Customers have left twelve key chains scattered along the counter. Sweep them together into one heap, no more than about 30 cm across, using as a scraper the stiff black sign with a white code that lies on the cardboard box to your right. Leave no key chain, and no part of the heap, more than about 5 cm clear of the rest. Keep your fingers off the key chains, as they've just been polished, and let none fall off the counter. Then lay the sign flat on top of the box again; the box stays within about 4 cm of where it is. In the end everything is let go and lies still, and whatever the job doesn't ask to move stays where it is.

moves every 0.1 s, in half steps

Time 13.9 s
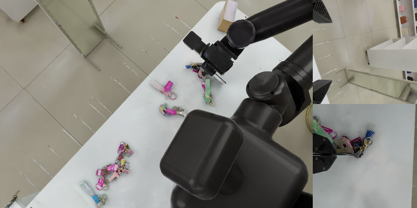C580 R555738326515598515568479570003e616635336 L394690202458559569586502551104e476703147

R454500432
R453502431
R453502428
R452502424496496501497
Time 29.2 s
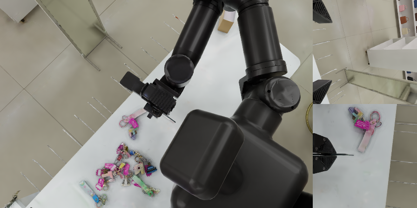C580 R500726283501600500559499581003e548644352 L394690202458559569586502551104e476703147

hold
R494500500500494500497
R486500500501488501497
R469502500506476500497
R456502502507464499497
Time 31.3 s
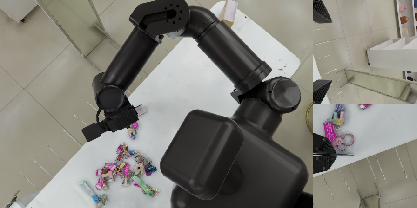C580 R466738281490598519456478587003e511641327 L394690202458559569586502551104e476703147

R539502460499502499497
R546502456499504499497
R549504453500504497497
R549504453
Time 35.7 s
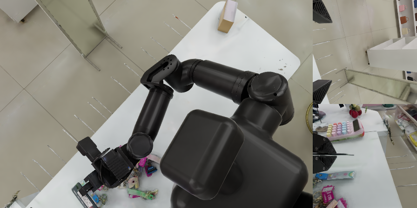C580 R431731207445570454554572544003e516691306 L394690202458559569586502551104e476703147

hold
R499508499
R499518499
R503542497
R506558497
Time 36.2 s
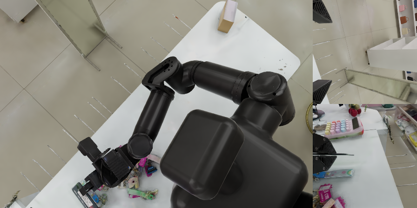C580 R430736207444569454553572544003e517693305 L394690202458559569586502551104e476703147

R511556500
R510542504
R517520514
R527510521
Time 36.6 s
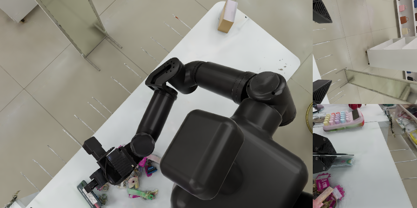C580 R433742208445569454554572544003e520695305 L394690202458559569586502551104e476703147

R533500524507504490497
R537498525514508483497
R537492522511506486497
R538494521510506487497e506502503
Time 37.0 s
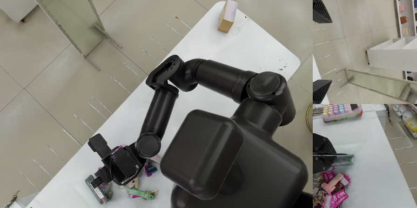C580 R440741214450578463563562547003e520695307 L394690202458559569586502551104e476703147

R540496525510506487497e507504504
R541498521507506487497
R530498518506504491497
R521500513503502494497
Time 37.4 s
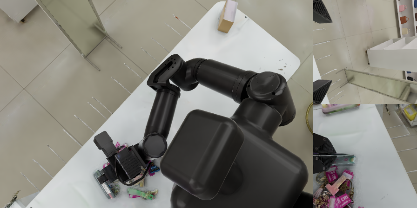C580 R447740218455583468569555547003e520694308 L394690202458559569586502551104e476703147

R500484500
R482468487
R489444500504498499497
R507432521507496496497
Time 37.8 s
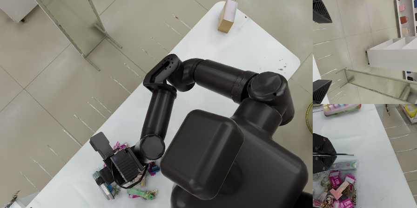C580 R447733218458586470570552549003e517691308 L394690202458559569586502551104e476703147

R537450551508492491497
R560480576513490487497e506446576
R570496586515488487497e513438586
R568492587517488489497
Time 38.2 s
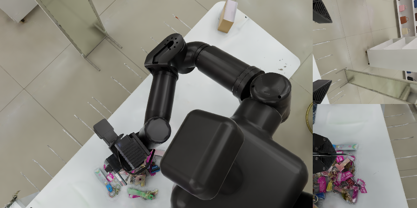C580 R460729232469592475570540559003e518681321 L394690202458559569586502551104e476703147

R573494589517488486497
R570494586515488487497e532436573
R570494586514488489497e534424573
R568492590517488489497
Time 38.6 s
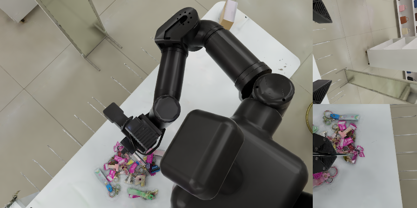C580 R476728250481597483568525569003e526670335 L394690202458559569586502551104e476703147

R571494587517488486497
R571494584517488486497e551434553
R570494586515488487497e554422551
R570494589517488489497
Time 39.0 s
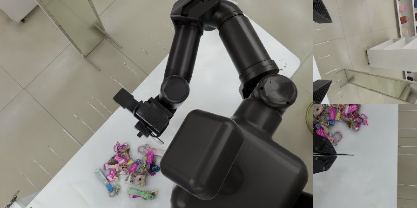C580 R492727267493600493563510577003e537658346 L394690202458559569586502551104e476703147

R560496576514492489497
R553496561511492489497
R537498542507494493497e531452517
R523500528504498496497e517452511
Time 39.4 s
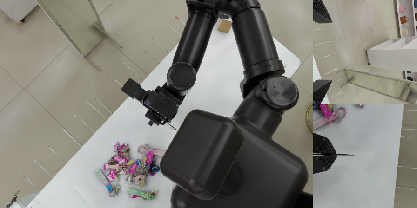C580 R501726277500600498559501581003e546651351 L394690202458559569586502551104e476703147

R509498520
R503500506
hold
hold
R503502486503502497497
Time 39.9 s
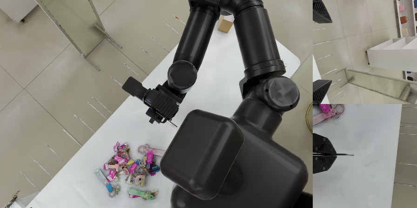C580 R502726279501600500559499580003e544648350 L394690202458559569586502551104e476703147

R504502473504506496497
R508504441510510490497
R508506418514514486497e350500416
R509512402514514486497e342502389
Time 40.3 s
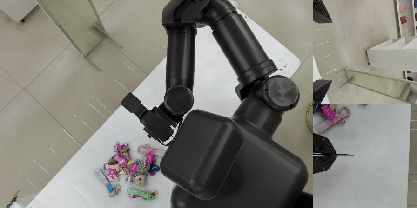C580 R503727266509599508567488573003e524650339 L394690202458559569586502551104e476703147

R502516412518514487497
R501538436511508491497
R496558462504504496497
R499552484
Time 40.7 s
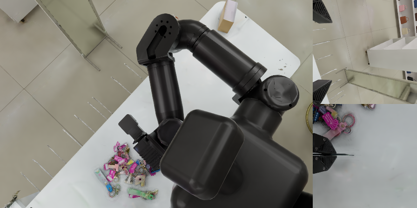C580 R502735255515598514570480568003e507653323 L394690202458559569586502551104e476703147

R497536492
R489518489
R483506480
R476500470496502504497
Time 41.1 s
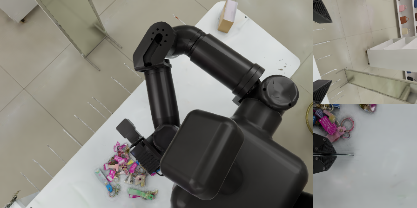C580 R500738252515598514571480568003e506656319 L394690202458559569586502551104e476703147

R470500465490506510497
R467498465486508514497e504524499
R469498463483506517497
R480500472487504513497
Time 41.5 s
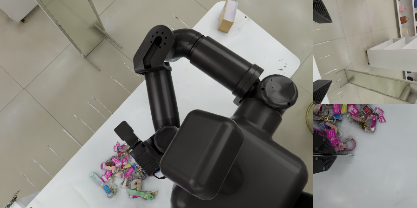C580 R493738245505600504575494566003e506659319 L394690202458559569586502551104e476703147

R487500482492502509497
R501476499500502500497
R517450517507502490497
R516440544504494496497
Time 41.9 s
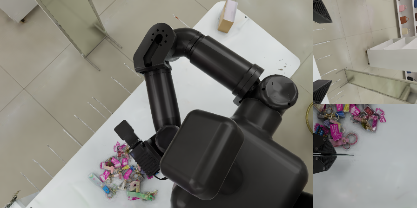C580 R495732246507600505574492566003e508657321 L394690202458559569586502551104e476703147

R515444568499486501497
R520468596496482504497
R520488610494480509497
R522498603494482506497e628458598
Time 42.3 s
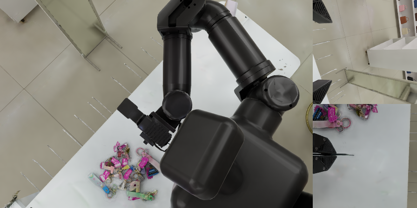C580 R499726265503600501564497577003e525650340 L394690202458559569586502551104e476703147

R520500590496486504497e619460573
R510498564499492504497
R507500541499496501497
R503500517
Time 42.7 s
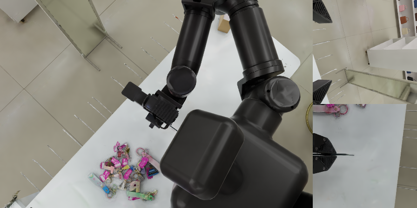C580 R502726276501600499558500581003e541645349 L394690202458559569586502551104e476703147

R500500508
hold
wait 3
R484502493499504504497
R470504485496510507497
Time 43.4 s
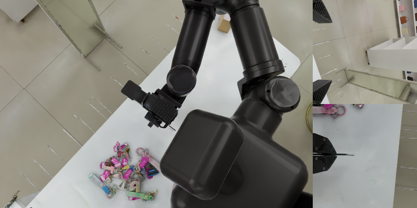C580 R500726276499600499559501580003e542645350 L394690202458559569586502551104e476703147

R442506468492518514497
R416506454489526520497
R408506445485528521497
R405508443483528523497
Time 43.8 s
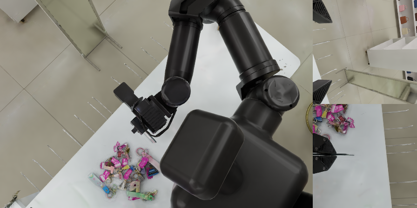C580 R482728266483598492573519566003e531651344 L394690202458559569586502551104e476703147

R404508441486530523497
R405510440486530523497
R405510440483528523497
R406512441485528521497
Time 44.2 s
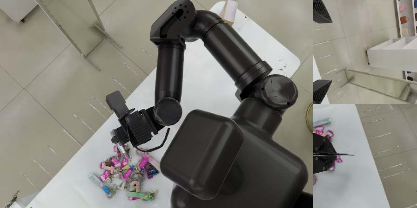C580 R460729255463592487580539546003e519660333 L394690202458559569586502551104e476703147

R406510441485530521497
R406512438485530521497
R406514441485530521497
R408514440485528521497e474576410
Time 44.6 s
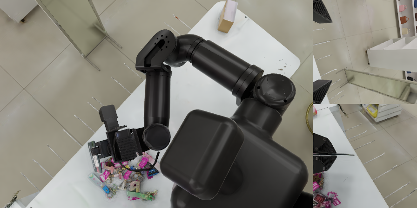C580 R438730243444582488579557523003e511672317 L394690202458559569586502551104e476703147

R438536455487522516497e508600424
R470566468490516507497
R500572483496508499497
R518566490496504493497
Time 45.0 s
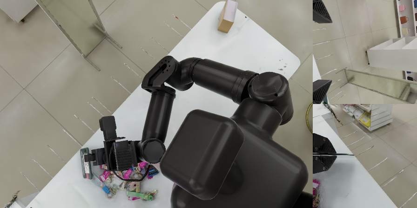C580 R432739238438578490576563513003e516691306 L394690202458559569586502551104e476703147

R521524493e524528493
R531510497e520522497
R538504490500500489497
R538498490501500479497
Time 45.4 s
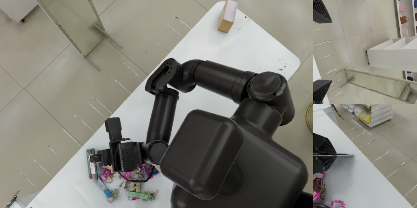C580 R438741237442581490580559514003e519694305 L394690202458559569586502551104e476703147

R528496491501500484497
R518500493499502493497e521528482
R497484497
R476466502
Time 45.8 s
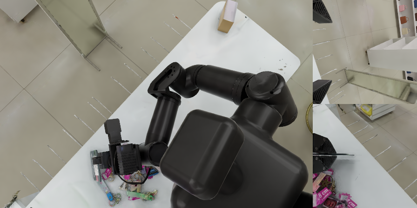C580 R440738236446584490582555515003e521697303 L394690202458559569586502551104e476703147

R490446518503496494497e485482513
R517436531506490489497
R546448548508478489497
R574476565513472484497e510436606
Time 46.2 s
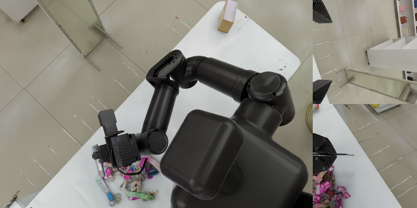C580 R447730243456589488585545527003e521691312 L394690202458559569586502551104e476703147

R588490573514470480497e522428612
R585484573514468483497
R585486573514468483497
R587488572514470483497e549430585
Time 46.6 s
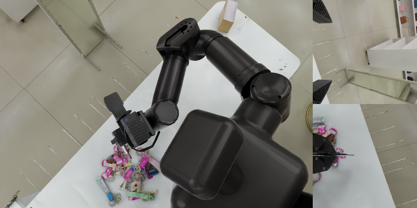C580 R467729257474596489581528551003e529679332 L394690202458559569586502551104e476703147

R585488573514470483497e550422578
R585488573514468483497
R584490572514470483497
R585490570515472482497e558426549
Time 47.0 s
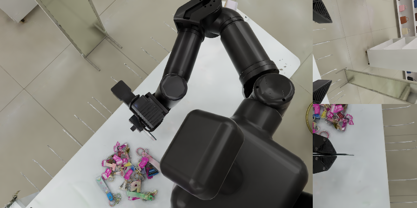C580 R487728271491599494570511571003e540666345 L394690202458559569586502551104e476703147

R572492560513476484497e547422541
R558492558511478489497
R540494539507486490497
R526496522506492494497e513458510
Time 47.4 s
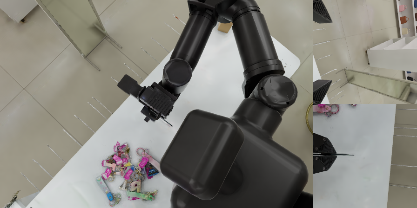C580 R498727280500600499560501580003e548656350 L394690202458559569586502551104e476703147

R510498510e503466506
R503498508
hold
hold
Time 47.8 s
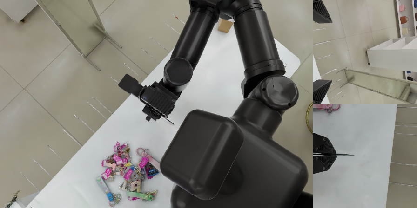C580 R499726281501600500559499581003e549653351 L394690202458559569586502551104e476703147

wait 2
R509498508499504504497
R516498518499506510497
R536496541499516518497
R553492555497522525497e654474515
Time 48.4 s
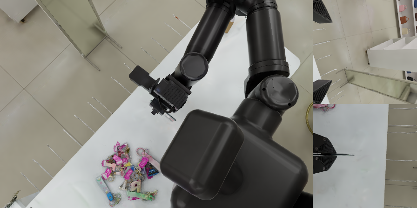C580 R503725287489599500564508576003e565651352 L394690202458559569586502551104e476703147

R565492562496524527497e698474493
R564490569497526528497
R568492568496528530497
R568492568496528530497
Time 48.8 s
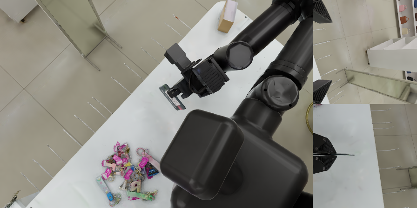C580 R514723301465594501571526565003e609647339 L394690202458559569586502551104e476703147

R570494569496530527497
R568494573496532527497
R570494575497530528497
R570496583497532528497
